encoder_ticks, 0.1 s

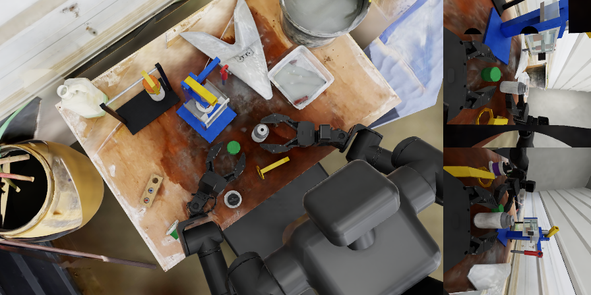R joints 35 -26 13 -113 -10 -17 29, 311 -43 54, 60 79 -11, 80 -61 0, 75. L joints 26 24 -2 -117 5 6 -50, 323 64 27, 43 -84 -33, -89 -45 0, 74. Camera 226 175 1210, 10 -7 -99, -57 -82 0
2446,1747,2201,757,1934,1856,2373,75,2343,2317,2024,712,2100,2120,1475,74

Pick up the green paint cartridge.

2458,1739,2194,750,1928,1855,2375,75,2356,2323,2037,698,2107,2123,1470,75
